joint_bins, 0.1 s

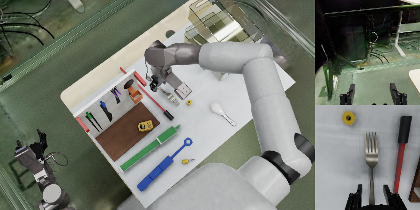R joints 68 37 -102 -60 -55 -56 33, 455 -266 37, -1 1 -100, -7 100 1, 42. L joints -2 14 10 -77 -11 3 -1, 577 246 120, 95 -13 -27, -14 -99 -3, 70. Camera 109 34 1206, 23 -20 -95, -64 -77 0

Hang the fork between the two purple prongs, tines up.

131 126 120 130 128 130 121 152 128 128 128 128 128 128 128 255
